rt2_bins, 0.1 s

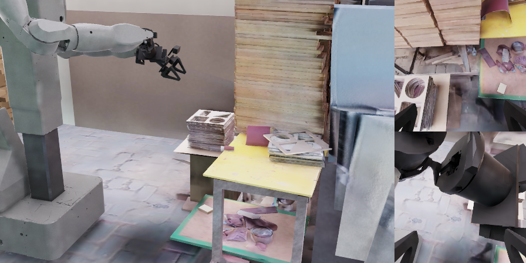R 503 204 893, -15 76 -63, 98 19 0, 89. L 601 294 820, 78 11 -61, 1 -99 -16, 89. Base. Camera 1301 -1698 1307, -28 90 -34, 96 30 0

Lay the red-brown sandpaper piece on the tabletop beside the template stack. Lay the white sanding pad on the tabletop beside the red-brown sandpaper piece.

0 128 128 128 128 128 128 2 128 127 121 128 128 127 2 128 128 128
